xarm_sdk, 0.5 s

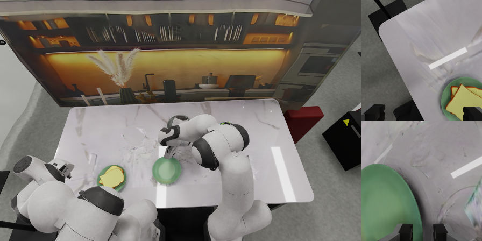R 423 50 37, -39 24 -89, 77 -44 -46, 20. L 206 583 244, 0 0 -100, 87 -50 0, 78. Camera -94 -4 1219, 55 -1 -84, -5 -100 -2
right.set_servo_cartesian([423.3, 50.3, 37.4, -152.4, -0.8, 59.7])
right.set_gripper_position(218)
left.set_servo_cartesian([205.6, 582.6, 244.3, 179.8, -0.1, 60.2])
left.set_gripper_position(850)

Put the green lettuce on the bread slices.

right.set_servo_cartesian([452.9, -74.2, 99.7, -152.0, -0.2, 38.1])
right.set_gripper_position(231)
left.set_servo_cartesian([205.6, 582.4, 244.2, 179.9, -0.2, 60.4])
